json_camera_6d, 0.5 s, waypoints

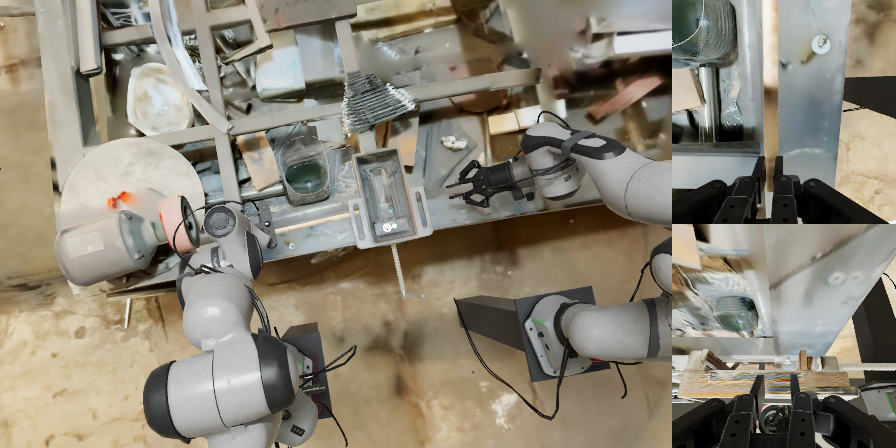R 327 -91 1293, -79 23 56, 20 97 -11, 27. L -251 36 1314, -2 12 99, 22 97 -11, 12. Camera 1361, 0 -11 -99
{"right": {"position": [0.327, -0.091, 1.293], "rotation": [0.572, -0.029, 0.819, 0.203, 0.973, -0.108], "gripper": 0.027}, "left": {"position": [-0.251, 0.036, 1.314], "rotation": [0.975, -0.217, 0.046, 0.221, 0.969, -0.114], "gripper": 0.012}}

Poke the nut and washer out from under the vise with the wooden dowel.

{"right": {"position": [0.328, -0.091, 1.293], "rotation": [0.571, -0.028, 0.820, 0.204, 0.973, -0.108], "gripper": 0.026}, "left": {"position": [-0.223, 0.034, 1.309], "rotation": [0.975, -0.219, 0.036, 0.221, 0.969, -0.107], "gripper": 0.000}}
